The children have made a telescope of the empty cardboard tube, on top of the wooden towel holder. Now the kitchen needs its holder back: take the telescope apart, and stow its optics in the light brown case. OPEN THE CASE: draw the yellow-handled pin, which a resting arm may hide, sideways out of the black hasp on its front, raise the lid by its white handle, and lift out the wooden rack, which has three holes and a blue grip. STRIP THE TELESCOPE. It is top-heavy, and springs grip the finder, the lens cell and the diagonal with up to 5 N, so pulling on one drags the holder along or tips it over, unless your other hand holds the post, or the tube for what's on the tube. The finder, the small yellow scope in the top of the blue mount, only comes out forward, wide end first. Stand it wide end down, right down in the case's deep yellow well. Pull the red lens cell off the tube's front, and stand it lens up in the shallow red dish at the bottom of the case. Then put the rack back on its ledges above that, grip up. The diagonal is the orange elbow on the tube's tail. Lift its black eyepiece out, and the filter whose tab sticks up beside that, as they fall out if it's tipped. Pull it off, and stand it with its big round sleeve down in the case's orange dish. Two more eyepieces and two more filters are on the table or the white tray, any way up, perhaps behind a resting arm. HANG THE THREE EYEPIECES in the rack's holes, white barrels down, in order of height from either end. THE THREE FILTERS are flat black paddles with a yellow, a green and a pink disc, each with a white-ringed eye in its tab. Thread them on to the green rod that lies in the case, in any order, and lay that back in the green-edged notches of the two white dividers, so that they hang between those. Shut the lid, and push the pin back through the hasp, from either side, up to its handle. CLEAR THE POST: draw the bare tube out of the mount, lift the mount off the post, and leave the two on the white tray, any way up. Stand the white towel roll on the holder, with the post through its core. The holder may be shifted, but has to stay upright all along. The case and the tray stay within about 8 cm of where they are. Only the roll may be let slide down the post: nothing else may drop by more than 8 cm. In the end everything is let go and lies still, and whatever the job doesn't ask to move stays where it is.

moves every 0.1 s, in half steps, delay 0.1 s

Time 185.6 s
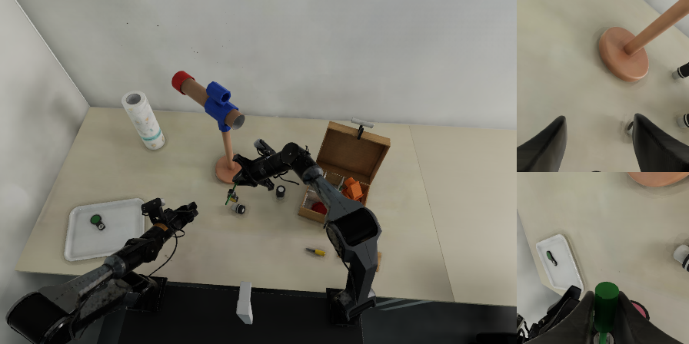C561 R487710363428569504566570475014 L446725345529560574584447511049

L421516489481478511500
L419514489479476509500
L433512488481480509500
L432512494479480509500
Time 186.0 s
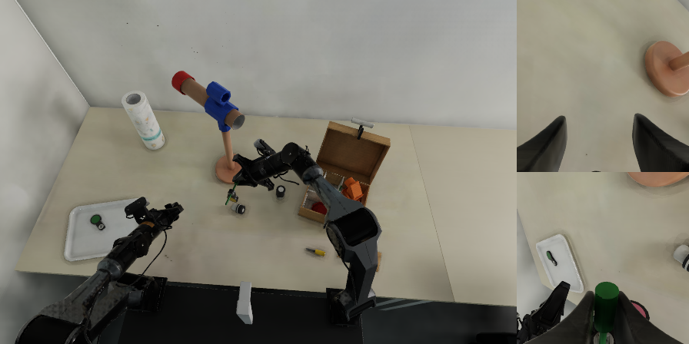C561 R487710363428569504566570475014 L432727344514569571583453529049

L426514501477476509500
L438512502480480507500
L438516506480478507500
L431522510476476507500
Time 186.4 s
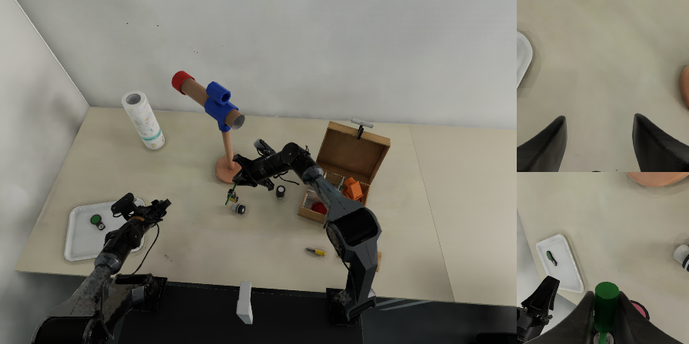C561 R487710363428569504566570475014 L421727345502575566580460544049

L434520510478476505500
L430520508480476505500
L426524503478476505500
L428522502480476505500
